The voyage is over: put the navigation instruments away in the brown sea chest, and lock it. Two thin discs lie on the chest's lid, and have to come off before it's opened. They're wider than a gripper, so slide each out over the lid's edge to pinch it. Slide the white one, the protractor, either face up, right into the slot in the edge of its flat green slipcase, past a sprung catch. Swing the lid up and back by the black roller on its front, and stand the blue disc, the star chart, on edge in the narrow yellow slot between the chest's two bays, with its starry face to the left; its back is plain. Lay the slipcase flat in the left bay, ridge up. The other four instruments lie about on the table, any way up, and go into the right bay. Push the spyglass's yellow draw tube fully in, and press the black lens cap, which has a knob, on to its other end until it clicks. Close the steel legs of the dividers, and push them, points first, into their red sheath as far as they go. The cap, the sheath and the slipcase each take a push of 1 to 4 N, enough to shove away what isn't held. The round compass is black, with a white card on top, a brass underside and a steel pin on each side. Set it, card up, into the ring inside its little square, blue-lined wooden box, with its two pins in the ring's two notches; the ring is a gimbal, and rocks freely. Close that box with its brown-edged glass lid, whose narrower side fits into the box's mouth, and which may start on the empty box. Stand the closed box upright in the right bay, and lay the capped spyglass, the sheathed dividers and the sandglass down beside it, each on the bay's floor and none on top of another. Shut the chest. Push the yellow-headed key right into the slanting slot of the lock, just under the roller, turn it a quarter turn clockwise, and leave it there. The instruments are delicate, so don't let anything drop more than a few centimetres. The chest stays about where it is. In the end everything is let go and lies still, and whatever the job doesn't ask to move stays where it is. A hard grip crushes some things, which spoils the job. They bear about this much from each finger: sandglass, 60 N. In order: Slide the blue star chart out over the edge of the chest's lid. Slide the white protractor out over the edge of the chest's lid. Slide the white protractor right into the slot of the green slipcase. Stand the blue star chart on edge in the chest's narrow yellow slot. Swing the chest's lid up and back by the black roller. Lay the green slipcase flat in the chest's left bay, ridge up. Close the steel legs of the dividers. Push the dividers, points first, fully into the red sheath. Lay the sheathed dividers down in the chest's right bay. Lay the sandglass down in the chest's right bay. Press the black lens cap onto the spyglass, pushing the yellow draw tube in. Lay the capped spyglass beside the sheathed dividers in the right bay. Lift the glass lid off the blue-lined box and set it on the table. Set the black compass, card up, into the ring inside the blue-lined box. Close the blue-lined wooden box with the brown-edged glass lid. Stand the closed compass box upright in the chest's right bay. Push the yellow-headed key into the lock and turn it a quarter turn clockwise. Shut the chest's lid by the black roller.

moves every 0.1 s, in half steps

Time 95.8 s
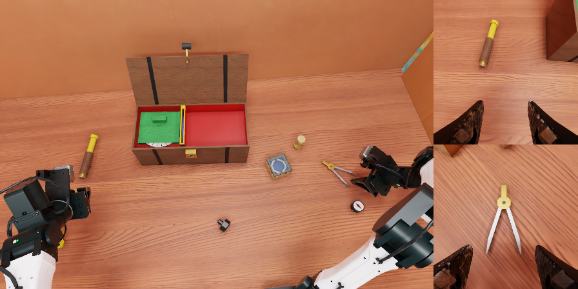C564 R606709332455582536561499579061 L406685308495577563599498510050

L486502455502510497500
L488502459504512498494
L483508450502512497494
L473514435501510496500
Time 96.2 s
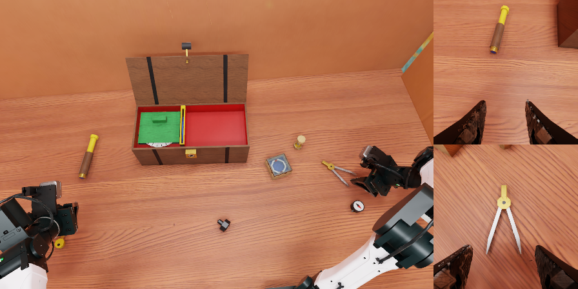C564 R606709332455582536561499579061 L400688298495579561599498511044

L488504459504512498500
L491504461506514499500
L485508454506512499500
L474514441504510498500
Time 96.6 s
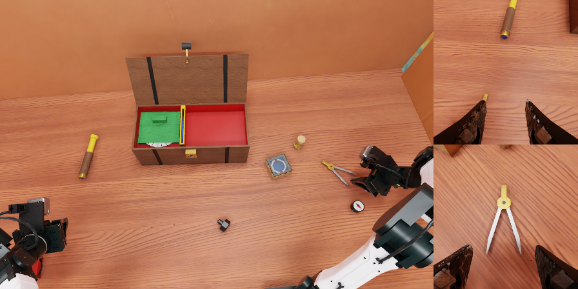C564 R606709332455582536561499579061 L395690290495580560599498512044

L489506464506514499500
L489508467507516500500
L484516458507514498500
L473524445504510498500
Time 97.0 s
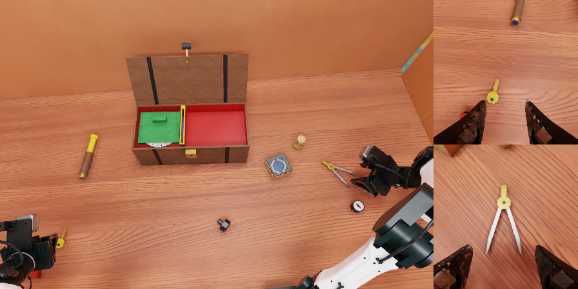C564 R606709332455582536561499579061 L388694279494581558599498513044

L487514468506512499500
L485514469507514500500
L481518461507512498500
L470526450506510499500
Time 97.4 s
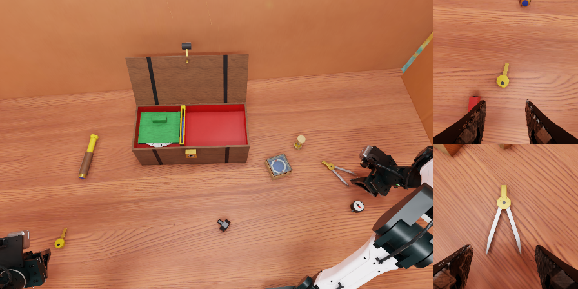C564 R606709332455582536561499579061 L383699270496582557599496513044

L479510472508510503500
L476510472509510504500
L471514466509508504500
L464520458508508503500
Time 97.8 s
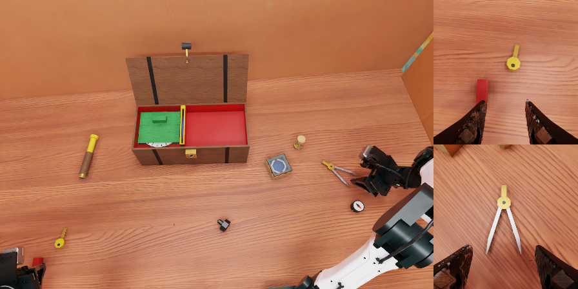C564 R606709332455582536561499579061 L379704263497583556599495512044

L469508475508508506500
L469500482508508509500
L468498483508506509500
L466498482510504507500
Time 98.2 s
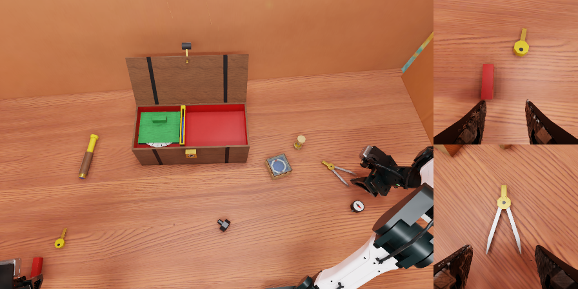C564 R606709332455582536561499579061 L376709256499584555599494510044

L467496488510504507500
L469494492508504509500
L471492496508502509500
L472490497508502509500
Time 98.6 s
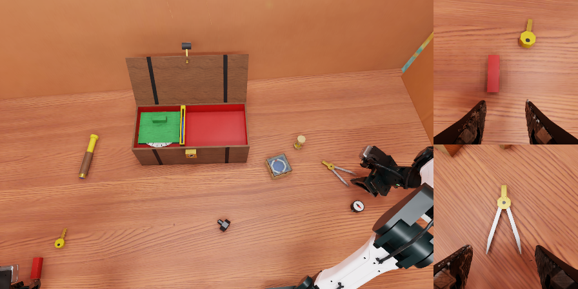C564 R605709332455582536561499579061 L374712253500584555599494509044

L474490495510500507500
L474490495510500507500
L474490495508500506500
L474488501507500508500
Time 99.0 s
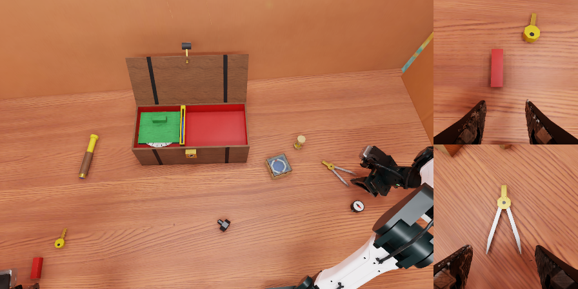C564 R605709332455582536561499579061 L373713251500584555599495509044

L478484503507500508500
L481484506508500506500
L482484507508500506500
L482484507508500506500
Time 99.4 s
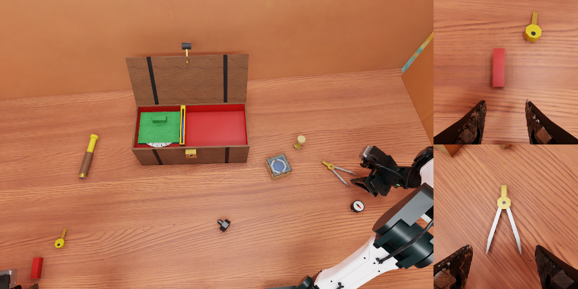C564 R605709332455582536561499579061 L372713251499584555600496508044

L482482507508498506500
L485486506508498503500
L491490506506498502500
L496494505
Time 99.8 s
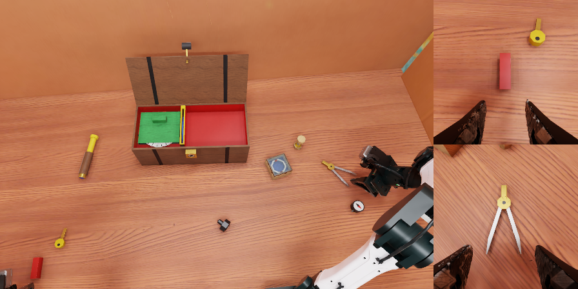C564 R605709332455582536561499579061 L370712252497582557600497509044

hold
hold
hold
hold
R487522510 L498520513
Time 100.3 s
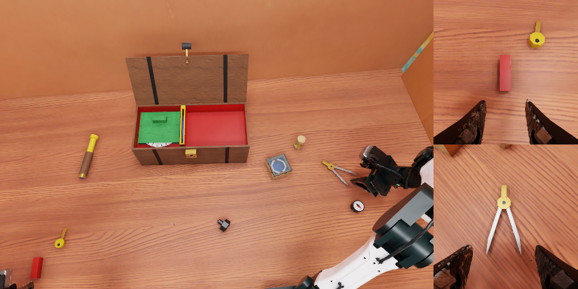C564 R605709332455582536561499579061 L370711252497581558600497509044

R476538519 L495538526
R468546519 L507550535
R469536515496500505500 L527544530501502486500
R473534513495502506500 L527540525500500487500
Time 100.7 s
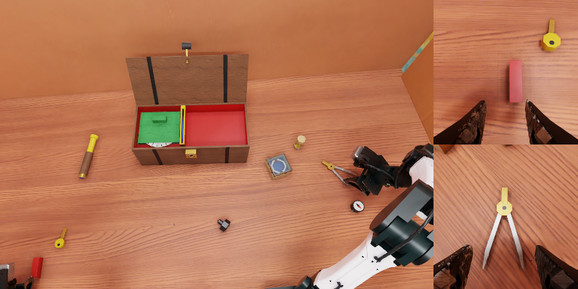C564 R602713334456582537560497580061 L366716255494581558600501509044

R480534513496502505500 L521536523499500492500
R477538511495502506500 L523538522500500490500
R476540509494502508500 L526536519498500489500
R478540506494502508500 L525532516498500489500
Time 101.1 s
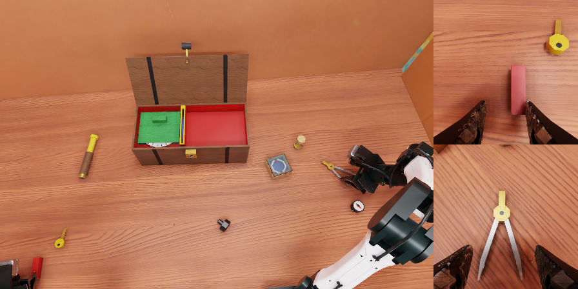C564 R601715336457582538560495580061 L366720258493581558600502509044

R478542506492502507500 L525530516497500490500
R478544506491502508500 L525530513499500492500
R476546505491502508500 L525532513497500490500
R479544502491502508500 L524530511497500490500
